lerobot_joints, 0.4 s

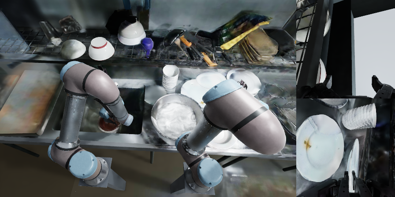R joints 33 -84 137 -158 -29 15, 530 -451 173, 81 36 -47, 41 24 88, 10. L joints 66 -47 130 -165 63 -64, 535 339 306, 30 36 88, -95 1 32, 87. Camera -131 -24 1002, 55 4 -83, 6 -100 -1
{"right_j1.pos": 32.8, "right_j2.pos": -83.9, "right_j3.pos": 136.8, "right_j4.pos": -157.7, "right_j5.pos": -28.8, "right_j6.pos": 14.9, "right_grip.pos": 11, "left_j1.pos": 65.8, "left_j2.pos": -47.1, "left_j3.pos": 129.7, "left_j4.pos": -165.0, "left_j5.pos": 62.7, "left_j6.pos": -63.8, "left_grip.pos": 99}

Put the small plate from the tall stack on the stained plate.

{"right_j1.pos": 35.9, "right_j2.pos": -74.3, "right_j3.pos": 136.9, "right_j4.pos": -151.2, "right_j5.pos": -29.9, "right_j6.pos": -0.4, "right_grip.pos": 0, "left_j1.pos": 65.8, "left_j2.pos": -47.1, "left_j3.pos": 129.7, "left_j4.pos": -165.0, "left_j5.pos": 62.7, "left_j6.pos": -63.8, "left_grip.pos": 100}
